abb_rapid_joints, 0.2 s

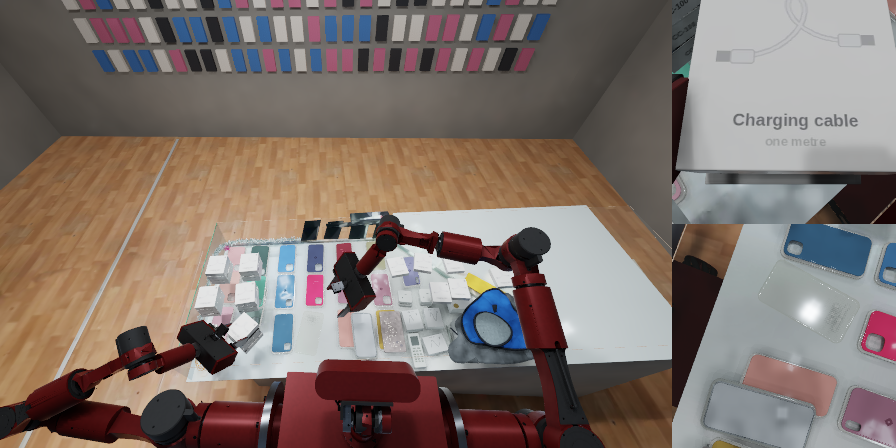R joints 17 92 -3 -76 125 66 -38, 350 61 151, -18 47 -87, 93 37 1, 92. L joints 12 5 -35 -148 92 -66 148, 254 379 93, 55 -39 -74, -57 -82 0, 67. Camera -65 34 1017, 65 3 -76, 3 -100 -2
T_ROB_R: MoveAbsJ [16.6,92.1,-2.7,-75.6,124.5,66.3,-37.8], vmax, fine, tool0;
T_ROB_R: g_MoveTo 92.0;
T_ROB_L: MoveAbsJ [11.9,5.3,-34.9,-147.7,92.3,-66.1,147.8], vmax, fine, tool0;
T_ROB_L: g_MoveTo 66.9;

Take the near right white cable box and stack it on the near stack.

T_ROB_R: g_MoveTo 91.7;
T_ROB_L: MoveAbsJ [10.7,4.8,-34.1,-147.8,91.7,-66.2,147.9], vmax, fine, tool0;
T_ROB_L: g_MoveTo 49.6;
